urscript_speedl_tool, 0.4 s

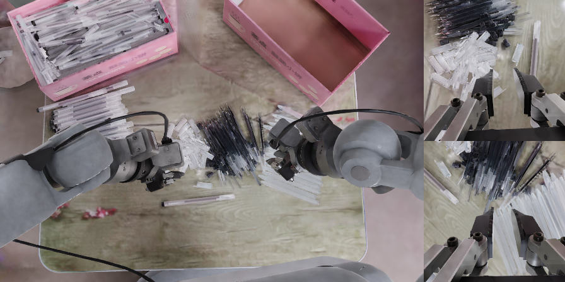R 119 1097 143, -32 94 9, 65 15 74, 21. L -65 1114 125, 42 90 4, 27 -8 -96, 21. Camera 1204, 0 99 16, 100 0 0

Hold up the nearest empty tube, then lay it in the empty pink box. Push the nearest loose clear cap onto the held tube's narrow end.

speedl(in_tool([-0.071, -0.045, 0.066, -0.13, -0.45, -0.54]), a=5) # right
rq_move(205) # right
speedl(in_tool([0.040, 0.043, 0.085, -0.08, -0.35, 0.69]), a=5) # left
rq_move(204) # left
